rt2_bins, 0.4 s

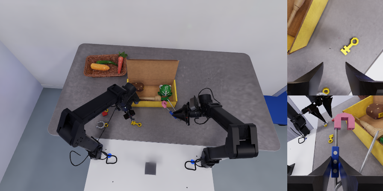R 224 -118 110, 0 92 -39, 90 -17 -40, 14. L 222 145 93, 4 -14 -99, -85 -53 4, 42. Camera -160 45 957, 50 2 -86, 7 -100 2

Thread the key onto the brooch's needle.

0 115 146 124 139 79 152 255 122 125 121 124 125 73 134
